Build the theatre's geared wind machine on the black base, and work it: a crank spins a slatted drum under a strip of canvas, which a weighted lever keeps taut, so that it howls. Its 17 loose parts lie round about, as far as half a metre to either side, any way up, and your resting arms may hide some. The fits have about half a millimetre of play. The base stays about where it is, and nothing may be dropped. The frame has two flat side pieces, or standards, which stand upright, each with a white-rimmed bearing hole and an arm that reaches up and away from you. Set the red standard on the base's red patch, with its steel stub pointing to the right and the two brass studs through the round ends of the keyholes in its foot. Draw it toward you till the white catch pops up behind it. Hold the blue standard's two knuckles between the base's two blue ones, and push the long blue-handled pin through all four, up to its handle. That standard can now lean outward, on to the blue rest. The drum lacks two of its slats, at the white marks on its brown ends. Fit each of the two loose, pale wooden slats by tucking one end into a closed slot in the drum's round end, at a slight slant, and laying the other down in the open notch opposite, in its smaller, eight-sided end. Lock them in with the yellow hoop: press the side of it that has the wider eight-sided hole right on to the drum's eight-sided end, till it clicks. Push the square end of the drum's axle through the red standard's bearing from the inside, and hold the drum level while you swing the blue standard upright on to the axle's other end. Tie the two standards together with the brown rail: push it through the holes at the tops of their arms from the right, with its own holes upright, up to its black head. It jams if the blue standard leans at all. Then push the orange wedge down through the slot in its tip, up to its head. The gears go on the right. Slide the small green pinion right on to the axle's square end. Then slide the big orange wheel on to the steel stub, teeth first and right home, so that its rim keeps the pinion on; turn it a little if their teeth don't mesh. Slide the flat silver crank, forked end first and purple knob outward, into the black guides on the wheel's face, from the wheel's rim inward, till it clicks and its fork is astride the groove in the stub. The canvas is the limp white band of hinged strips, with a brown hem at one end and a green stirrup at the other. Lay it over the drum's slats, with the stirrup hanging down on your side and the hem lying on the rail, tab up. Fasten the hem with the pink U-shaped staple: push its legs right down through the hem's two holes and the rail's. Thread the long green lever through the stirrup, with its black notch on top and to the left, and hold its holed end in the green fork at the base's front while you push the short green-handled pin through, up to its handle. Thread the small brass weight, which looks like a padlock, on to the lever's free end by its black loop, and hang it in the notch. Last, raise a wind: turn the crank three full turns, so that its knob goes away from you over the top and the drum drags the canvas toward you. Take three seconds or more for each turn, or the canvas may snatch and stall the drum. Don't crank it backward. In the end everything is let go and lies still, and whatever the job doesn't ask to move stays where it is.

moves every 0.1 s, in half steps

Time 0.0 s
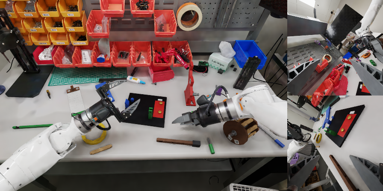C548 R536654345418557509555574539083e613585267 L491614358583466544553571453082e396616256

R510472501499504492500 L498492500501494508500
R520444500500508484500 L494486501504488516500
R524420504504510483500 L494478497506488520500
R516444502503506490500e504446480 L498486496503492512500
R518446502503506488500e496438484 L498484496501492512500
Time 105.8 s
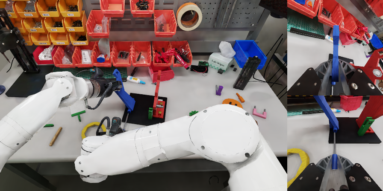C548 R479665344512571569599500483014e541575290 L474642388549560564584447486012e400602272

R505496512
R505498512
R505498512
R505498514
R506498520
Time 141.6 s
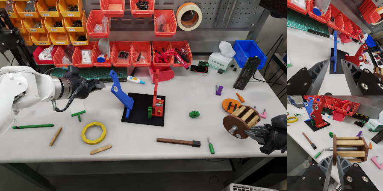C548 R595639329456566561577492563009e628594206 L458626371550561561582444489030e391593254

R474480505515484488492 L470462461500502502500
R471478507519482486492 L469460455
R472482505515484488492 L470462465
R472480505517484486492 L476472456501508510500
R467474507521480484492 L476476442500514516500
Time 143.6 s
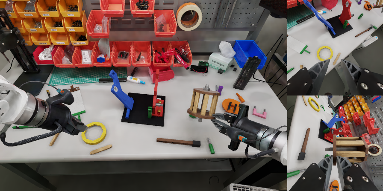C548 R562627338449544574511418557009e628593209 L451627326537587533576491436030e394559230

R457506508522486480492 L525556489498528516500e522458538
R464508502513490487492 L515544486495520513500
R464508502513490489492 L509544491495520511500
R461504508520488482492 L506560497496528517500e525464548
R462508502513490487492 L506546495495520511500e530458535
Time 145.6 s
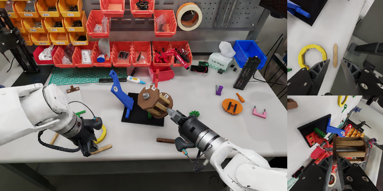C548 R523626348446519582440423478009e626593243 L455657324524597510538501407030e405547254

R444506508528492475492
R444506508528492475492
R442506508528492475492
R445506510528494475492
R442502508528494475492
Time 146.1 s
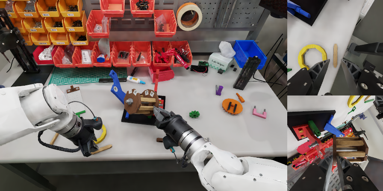C548 R511627351445511583426448458009e619593258 L455657324524597510538501407030e405547254

R442500506528494475492
R442500508528496475492
R446500507526496475492
R452500505522496480492
R462500504519498484492
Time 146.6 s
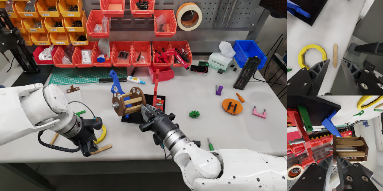C548 R500627353445504584418475448009e610592271 L455657324524597510538501407030e405547254

R478502500509498493492
R480500500507498493492
R482498502509500493492
R480498500509498493492
R482500500509498493492
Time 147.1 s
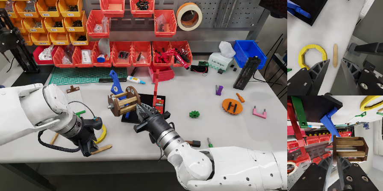C548 R496626354445501584417485446009e605591276 L455657324524597510538501407030e405547254

R484502502509500491492
R480502500509498491492
R484500500508498495492
R492500501
hold
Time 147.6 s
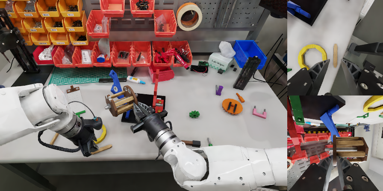C548 R493626355445499583417492445009e602591278 L455657324524597510538501407030e405547254

R498502496
hold
hold
hold
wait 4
L504520502
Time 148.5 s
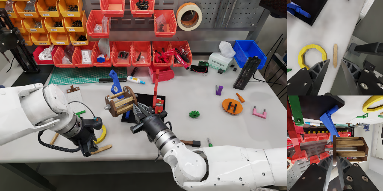C548 R493627354445499583417492445009e602592278 L455658324524597511538501407030e406548255

L508540503
L512544501
L512540501
L510532503
L508526503
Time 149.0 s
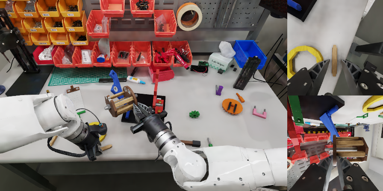C548 R493627354445499583417492445009e602592278 L457668324523597510537501407030e406551260

L504512504500498498470
L502504502500498498470
L500500504500500500484
L498500504500500500487
L498500502500500500487
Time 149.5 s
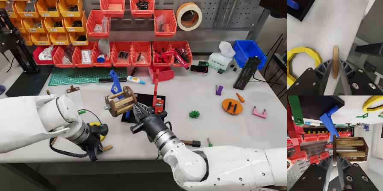C548 R493627354445499583417492445009e602592278 L458669324524597510538500407014e406551261

L498498502500500500486
L496484502
L496470502
L492456501
L490448497
L494468499
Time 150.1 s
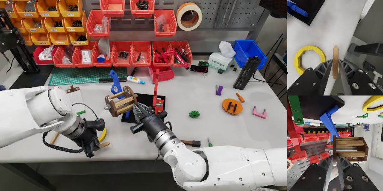C548 R493627354445499583417492445009e602592278 L456660324524597510538500407014e406549257

L498490498
hold
hold
hold
hold
hold
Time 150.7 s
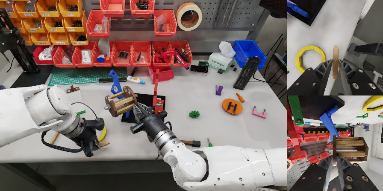C548 R493627354445499583417492445009e602592278 L456659324524597510538500407014e407547256

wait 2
L505454506498496502490
L509406511497492506490
L511378527501492508490
L511380525499494508490
L511382525499492508490e569436485
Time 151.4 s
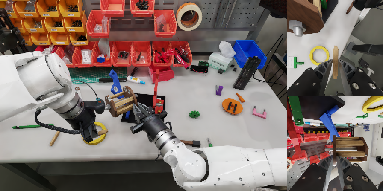C548 R493627354445499583417492445009e602592278 L458636326518598506543498410014e415537253

L511382525499492508490e579436484
L509386527499492510490
L513392533499492510490
L525424546501492508490
L534454557501492506490e588480539
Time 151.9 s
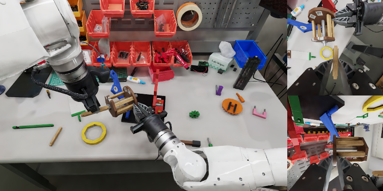C548 R493627354445499583417492445009e602592278 L463612333510599505550499413014e434527255

L531474545498496504490e580486536
L525488552499496508490
L534504559499494506490
L540508558498496504490
L528504539e552510533
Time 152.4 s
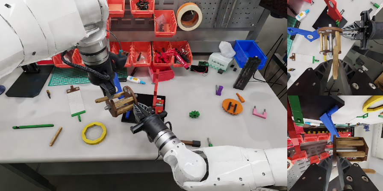C548 R493627354445499583417492445009e602592278 L471611345505600503553500415014e450528267

L519510530500498502490e547508524
L513516529500496504490
L515518525500496504490
L514512523
L514510519
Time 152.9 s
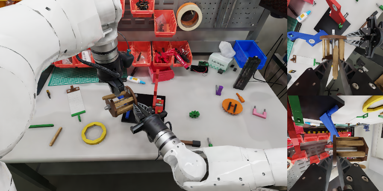C548 R493627354445499583417492445009e602592278 L475615351503600503555501416014e458531272

L510508515500498500490e529508511
L509506513e533508511
L503506514
L505506514500498502490
L507506513
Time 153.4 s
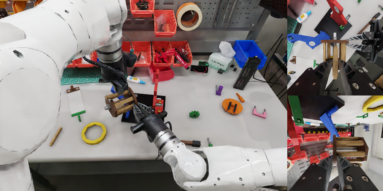C548 R493627354445499583417492445009e602592278 L477617354502600503556501417014e462533275

L505504508
L502500504
hold
hold
L502502504502500498490
L503506506501500494490
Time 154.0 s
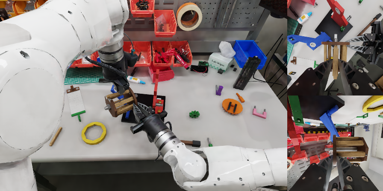C548 R493627354445499583417492445009e602592278 L477617355502600503556501417014e463533276

L502506504
L505504506
L509502505
L509500505e518502500
L509500507e520502500
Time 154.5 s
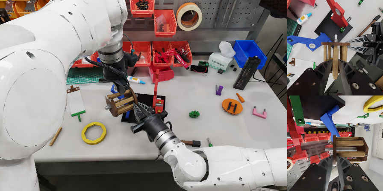C548 R493627355445499584417492445009e602592278 L478618356504600503556500417014e463534276

L500500500
R496498496 L500500500
R496498496
R498498498
hold
L502500500500500500490
L502498500500502502490
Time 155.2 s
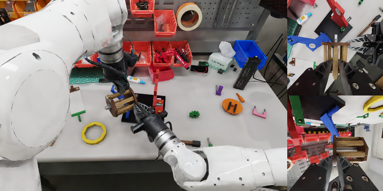C548 R493627354445499584417492445009e602592278 L478618356503600503556501417014e464534276

hold
L504500502
L506500501498500498490
L506500501496500496490
L500500500500500500490
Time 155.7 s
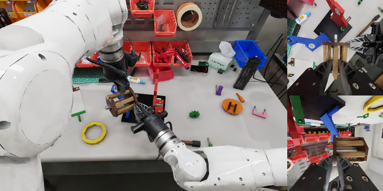C548 R493627354445499583417492445009e602592278 L478618356504600502556499417014e464535277

L500500500500500500490
hold
R505502506
R505502506
R504502504
R504502504 L500500500506500495490
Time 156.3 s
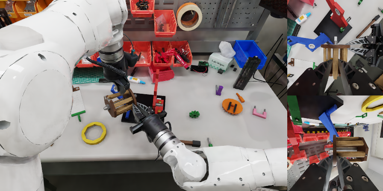C548 R492626354444498583417492444009e602591278 L478618356505600502556499417014e464534277

R504502504 L500500500509500493490
R502504502 L498502496509500491490
R502504502 L498504496507500489490
R502504500 L498506496507500487490
R502504500 L498506496507500489490
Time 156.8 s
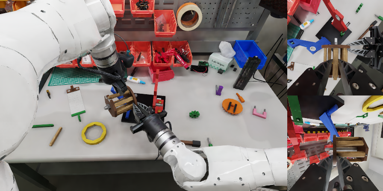C548 R493626354444498583417492445009e602591278 L478619356514598511556501417014e457530272

L498504496503500494490e491492489
L498504496
L498504496
L498502496
L498502496
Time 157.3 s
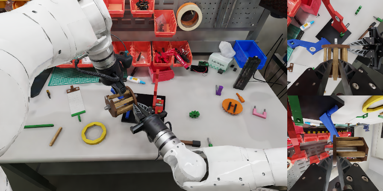C548 R493627354445499583417492445009e602592278 L478619356516598512556501417014e457530271

L498502498
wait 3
L502502504495500507490
L507502507491500511490
L507502507496504504490
R498494500 L504502504502504496490
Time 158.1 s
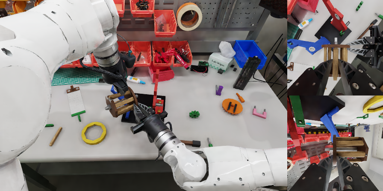C548 R493627354445499584417492445009e602592278 L479620357512599508555500416014e460532274

R498494498 L500502502504498496490
R500494500 L500502502504494496490
R500494500
R498496500 L498502500502500498490
R498496500 L498502500502504496490
